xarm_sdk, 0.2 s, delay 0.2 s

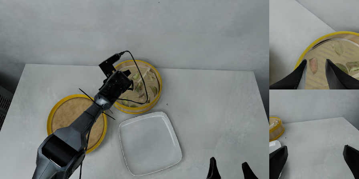R 177 -306 161, 96 -9 -26, -12 -99 -8, 102. L 512 105 104, 47 23 -85, 59 -80 11, 31. Camera 149 0 777, 43 1 -90, 2 -100 -1
right.set_servo_cartesian([177.4, -306.0, 161.1, -163.3, -74.0, -22.9])
right.set_gripper_position(850)
left.set_servo_cartesian([512.2, 104.7, 103.6, 173.0, -30.9, 39.7])
left.set_gripper_position(256)

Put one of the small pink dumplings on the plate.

right.set_servo_cartesian([177.4, -306.0, 161.2, -163.3, -74.1, -22.8])
left.set_servo_cartesian([510.1, 105.8, 97.2, 173.5, -31.0, 43.0])
left.set_gripper_position(248)
